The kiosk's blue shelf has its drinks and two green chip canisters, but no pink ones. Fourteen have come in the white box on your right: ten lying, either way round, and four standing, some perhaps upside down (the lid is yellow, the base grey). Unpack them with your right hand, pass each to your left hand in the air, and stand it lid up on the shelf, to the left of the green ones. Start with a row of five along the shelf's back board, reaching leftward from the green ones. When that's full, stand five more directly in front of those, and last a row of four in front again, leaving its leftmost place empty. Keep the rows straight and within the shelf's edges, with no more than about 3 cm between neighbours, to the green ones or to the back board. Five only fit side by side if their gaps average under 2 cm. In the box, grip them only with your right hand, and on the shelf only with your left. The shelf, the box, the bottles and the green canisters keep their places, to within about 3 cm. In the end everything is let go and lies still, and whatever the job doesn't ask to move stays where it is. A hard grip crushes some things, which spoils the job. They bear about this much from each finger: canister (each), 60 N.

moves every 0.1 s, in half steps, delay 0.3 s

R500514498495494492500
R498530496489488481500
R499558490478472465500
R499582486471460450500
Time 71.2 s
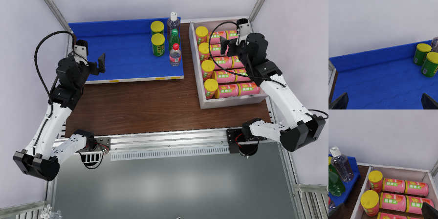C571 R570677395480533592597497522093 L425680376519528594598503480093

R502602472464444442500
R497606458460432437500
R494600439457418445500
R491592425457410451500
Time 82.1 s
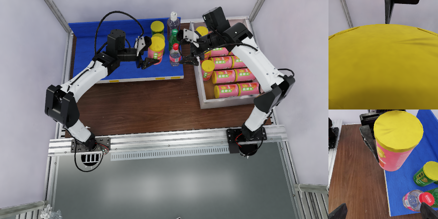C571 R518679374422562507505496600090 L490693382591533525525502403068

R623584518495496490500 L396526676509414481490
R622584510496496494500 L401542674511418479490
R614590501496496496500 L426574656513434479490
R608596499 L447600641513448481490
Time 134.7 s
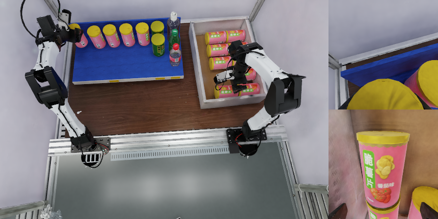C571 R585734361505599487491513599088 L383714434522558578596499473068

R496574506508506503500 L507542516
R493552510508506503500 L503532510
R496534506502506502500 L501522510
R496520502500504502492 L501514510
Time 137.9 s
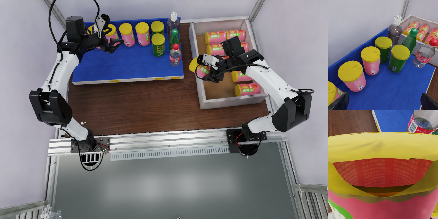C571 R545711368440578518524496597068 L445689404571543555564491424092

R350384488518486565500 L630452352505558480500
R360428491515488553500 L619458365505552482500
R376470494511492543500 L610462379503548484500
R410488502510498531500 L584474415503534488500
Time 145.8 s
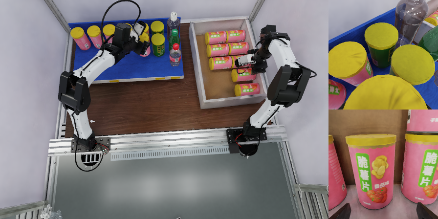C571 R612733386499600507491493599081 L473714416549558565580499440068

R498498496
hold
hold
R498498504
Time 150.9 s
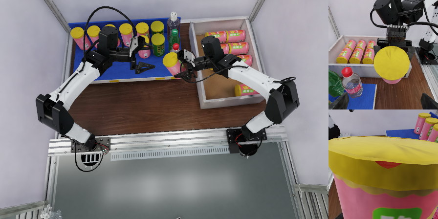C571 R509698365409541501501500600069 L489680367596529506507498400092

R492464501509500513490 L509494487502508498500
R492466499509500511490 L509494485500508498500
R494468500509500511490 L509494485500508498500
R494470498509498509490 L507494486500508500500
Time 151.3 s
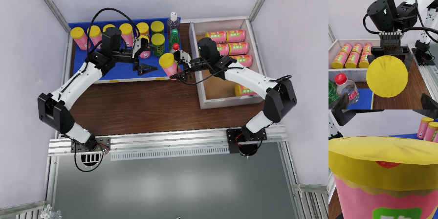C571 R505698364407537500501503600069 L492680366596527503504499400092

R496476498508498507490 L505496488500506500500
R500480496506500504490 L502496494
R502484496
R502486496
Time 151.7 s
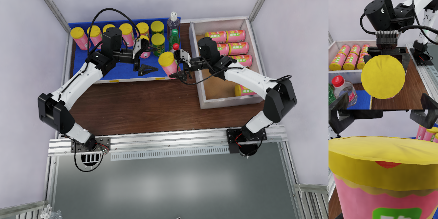C571 R504696364406535501501501600069 L492679365596526501502499400092

R502490498
R502496500
hold
R502504502
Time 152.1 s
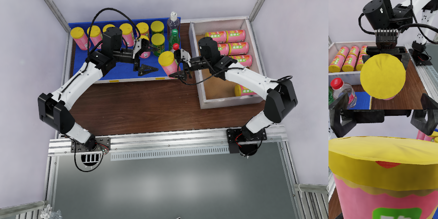C571 R504694364406533501501499600069 L493679364597526500500500400092

R502504500
R502504502
R502504502
R500504502
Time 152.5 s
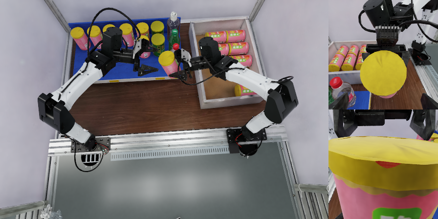C571 R504693364405532501501498600069 L493679364596527500500499400092

R502504502
R500504502
R502504500
R502504502 L522504501498500502500
R500504500 L542508503
L566514502496502504500
L576522505494498504500
L569518511496494502500
L561512516498490500500
L537500518502490498494
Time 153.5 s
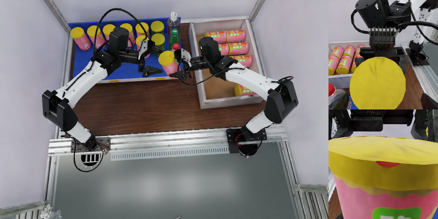C571 R504693364405533502501498600069 L499681362596528495496498400092

L519488519504490498494
L503486518504490496489
L499486516502490496493
L499490514500492498489
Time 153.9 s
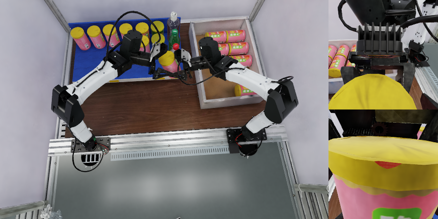C571 R504694364406533502501498600069 L509685362595530493495495400089

L497490512500492498493
L497492510500494498482
L498492506502496498486
R502500504500500500522 L498494504502498498490
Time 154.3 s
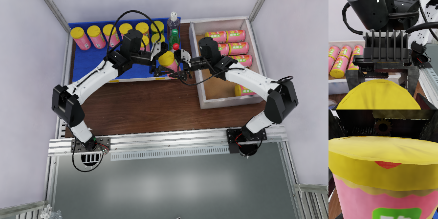C571 R504694364406533501501499600069 L509684363595529496497496400077

R502500504500500500522 L498494502502500498492
R502500504500500500518 L498494502502500498493
L498496502502500498493
R522496503 L480494503
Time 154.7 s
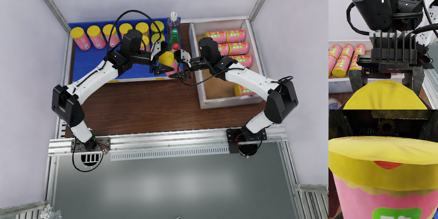C571 R504694363406533501500499600080 L509684364596529497499496400068

R544490507500500498500 L462490504500498500490
R582500527503510488500 L435492520496486506490
R613512545507516478500 L408492534493476510490
R630542561510522463500 L396500553489462515490
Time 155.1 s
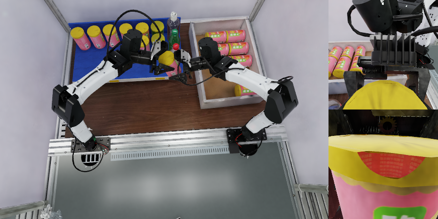C571 R504694363406533501500499600089 L509683364596529498499496400068

R638572567511526449500 L395516567485450521490
R642592565510526437500 L399534576480442525490
R646592560511524431500 L401548580476436527490
R653582548509518426500 L395550581476432525490
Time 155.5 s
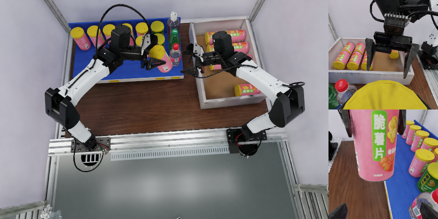C571 R518692371408538511510495599089 L500680370595530507509496400068

R660580538507512422500 L389544581478430523490
R667580519499504418500 L381540576481428521490
R672584505491500417500 L377538572483428521490
R677578483481494417500 L373540566485428521490
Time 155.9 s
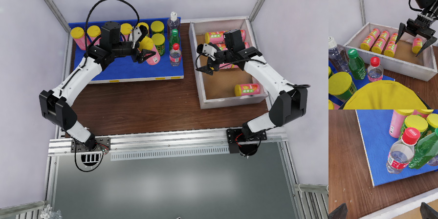C571 R541706381428564527523485596089 L485683384585541534541492409068

R678572468475488418500 L370542562485428519490
R678558449467480420500 L370548560487428519490
R677550435461476423500 L368554560489428517490
R674542419453470427500 L392580563493440516490
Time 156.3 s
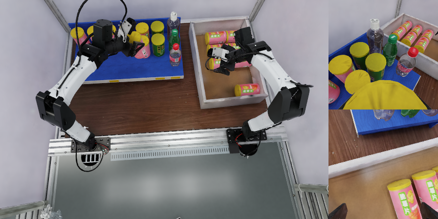C571 R562715384454584529521478595089 L471687395568548555566491425068

R672538409446466432500 L415604569495450514490
R654538406444464442500 L453616569497466510490
R638538409443464450500 L479620571499478508490
R599542426452470465500 L492594556502488506490
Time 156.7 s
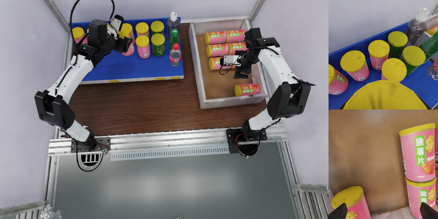C571 R589724377488598513508488599089 L453694405542556572588495453068

R568550438459476477500 L497564542506492502490
R539540450467482488500 L496528526508496501490
R522526465476488492500 L495510518506496500490
R514514477482492495500 L495508510
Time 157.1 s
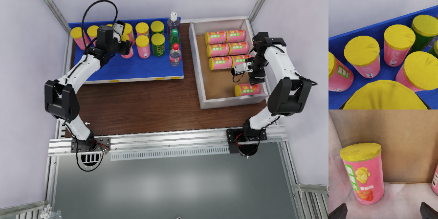C571 R606728370509600498496503600089 L450711413532560573592497462068

R509512479484496497500 L493514508
R509512479486496497500 L494516506
R507512478486496497500 L494514506
R507510478486498499500 L494514506
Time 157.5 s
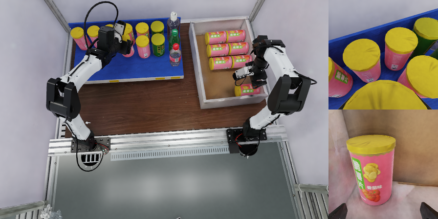C571 R610732367513599490491511599089 L451712415532557575593497462068

R505506482488500499500 L494512504
R503502486492500499500 L496508502
R501498490 L496502500
R498496494
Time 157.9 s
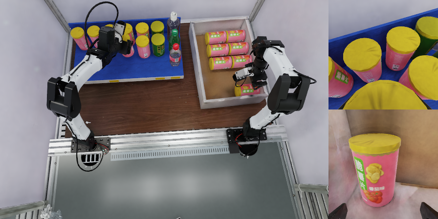C571 R611733365514598487489514598089 L450713416531558576593498463068

R498498498
hold
hold
hold
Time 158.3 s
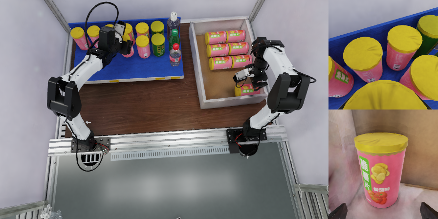C571 R611733364515598484489517598089 L450714416531558576593498464068

hold
hold
hold
hold
R504520496 L503512508
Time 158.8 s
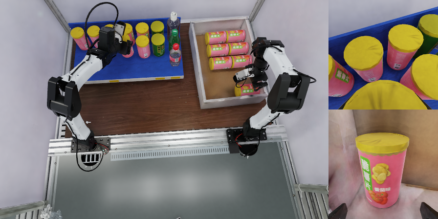C571 R611733364515598484489518598089 L450714416530558575593498464068

R511540491502504500500 L507528516
R517568485 L509538523
R520582493506504500500 L510550525
R522580505510502501500 L509546519
R517574509510500499500 L507536514
R514552505506500500492 L505522510
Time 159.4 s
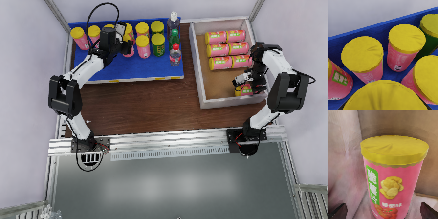C571 R612740360514597480491521597089 L450717418530558576593498464068

R510534503502498500492 L503514508
R508518501500498500490 L504510506
R506510506502498498495 L504510504
R506508506502500498493 L502510504
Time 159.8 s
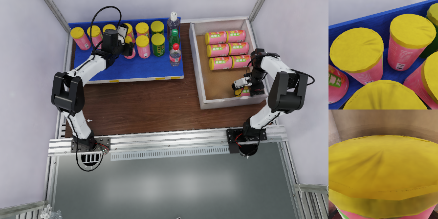C571 R614749360514598484492517598088 L451722420530559575593498464068

R506508506502500498495 L502510502
R504506506502500500484 L502510502
R504506504500500500486 L502512502
R502502502500500500491 L502510500498500500514
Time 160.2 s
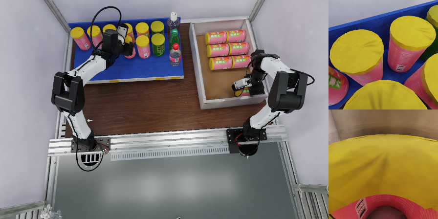C571 R614750359514598484491518598077 L451722420531557576593498464068

R502502502500500500494 L502506500500500500510
R502486504500500500494 L500500500500500500509
R500470506500500500494 L500502498
R485444517508504505504 L495492486
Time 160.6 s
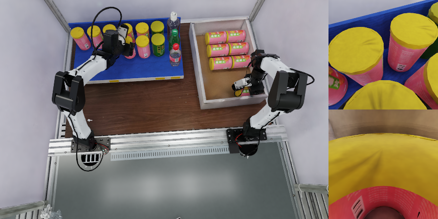C571 R614750360514598484491517598068 L451723420530558576593498464069

R468418530513508509500 L492478475
R426404557529514520500 L483452453
R389398575542520531500 L476418434
R350402580547522543500 L477382416502506498500
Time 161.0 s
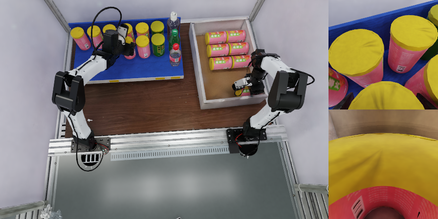C571 R615749361514598484491517598068 L451723421530557576593498464079

R333406579547524553500 L484364411502510498500
R323406575542524561500 L518390409500530496500
R317402576542524565500 L552428409494548494500
R311390568538520571500 L582454411494566494507
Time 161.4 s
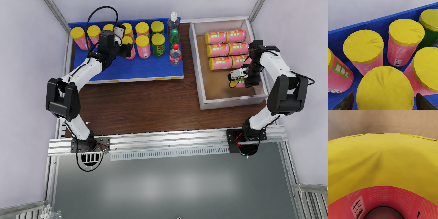C571 R602738370504600500495500600068 L449713413531556577593498464079

R306380560535518574500 L598460410497576492507
R303370545529512578500 L603444402503580488513
R302362531525508580500 L607422395509584483508
R301356513517502581500 L610406387515584479506
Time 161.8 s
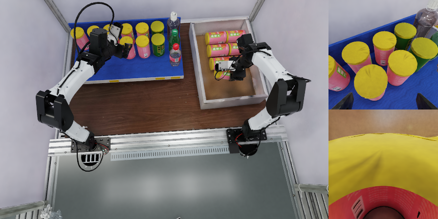C571 R579731377481597513504488599068 L452702403544555571586496450082

R302348499513498583500 L606400383518586477500
R303342481507492585500 L600400378520584475500
R304338467503488584500 L594404376520584475500
R307338447497482582500 L591406372520584473500
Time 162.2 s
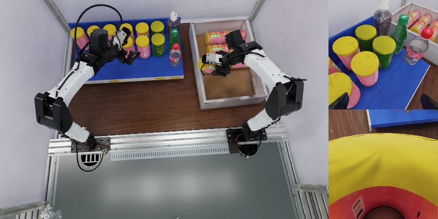C571 R555721380455587519512484598068 L464698393568550553565491425092

R310338436495478580500 L591406370520582473500
R324358430491476574500 L590414380520576475500
R336376429492476568500 L589424390518568477500
R369406447495480554500 L577444419513552481500
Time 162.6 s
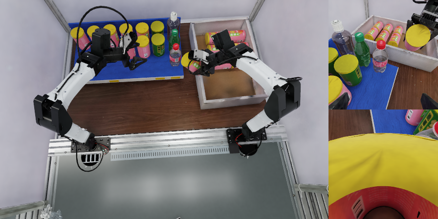C571 R531710375432572514511491599068 L477690380587539530535492407092

R396436463497486542500 L566466446509536487500
R433450478498490530500 L542480469505524492500
R459454485500494524500 L526480478504516494500
R471454486501494520500 L515472479504514494500
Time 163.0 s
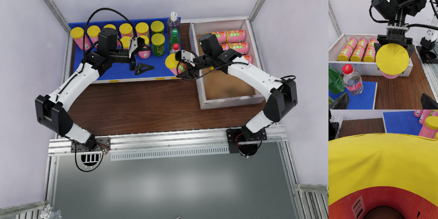C571 R511701366417556504504498600068 L488682367595530508509497400092

R475454484503492518500 L511470479504512494500
R477456482503492518500 L511470479504512494500
R479458483503490516500 L511472479504512494500
R481460483503492514500 L509478479502510496500
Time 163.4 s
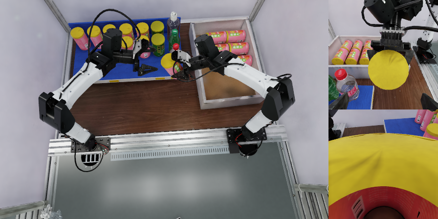C571 R507700366415552504504500600068 L491683367596529504505497400092

R487468487503494512500 L505488482500508498500
R492474493503496508500 L501498490
R498480498504498506500 L498502496
R502486500
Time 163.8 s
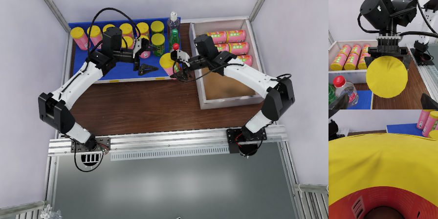C571 R506698365413549502502500600068 L492679365596527502502499400092

R504488500 L498504500
R504490500
R504492502
R504496502
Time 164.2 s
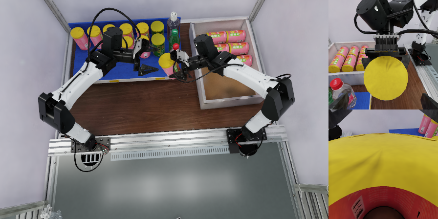C571 R504696364411545500500500600068 L493679364597526499499499400092

hold
R502502504
hold
L520502499
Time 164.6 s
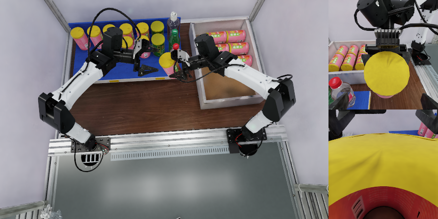C571 R504695363411545500500499600068 L493679364596527499499499400092

L542506497500498502500
L567512494500498504500
L582520501500496504500
L577526513498494504500
L567526520498490502500
L543516519498492500494
L523504520500490498494
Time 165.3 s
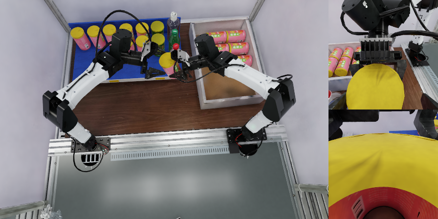C571 R504695363411545500500499600068 L502680360596528496496499400092

L509494519502492498489
L507492516502492498493
L505494514502494498489
L505496510500496498493
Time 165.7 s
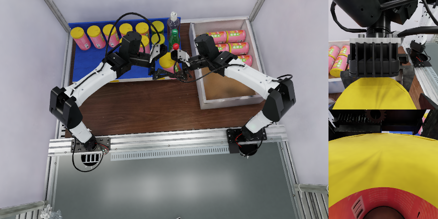C571 R505695363411545500500500600068 L508684361595530496496497400087

L505500510500496498482
L504500506500498498486
R500502502500502498523 L504500502500500498490
R500500502500502498523 L502498500500500498492
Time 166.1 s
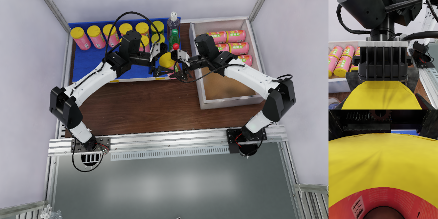C571 R504695363411545500499499600068 L508683362595530499500498400073

R500500502500502498518 L502500500500500498492
R500506500 L500498498500502498492
R520500501 L478492501500500500490
R540492503 L454488503
